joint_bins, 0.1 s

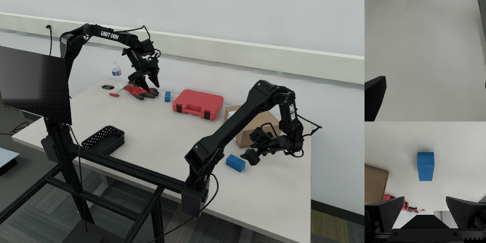R joints -38 142 79 -49 -42 -120, 324 -426 122, 20 70 -69, -96 28 0, 79. L joints -23 121 96 -59 39 61, 349 56 316, -16 -62 -77, -98 1 20, 79. Camera -496 -500 844, 73 35 -59, 43 -90 0

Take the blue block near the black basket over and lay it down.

127 127 128 125 128 127 255 128 128 128 128 128 128 255
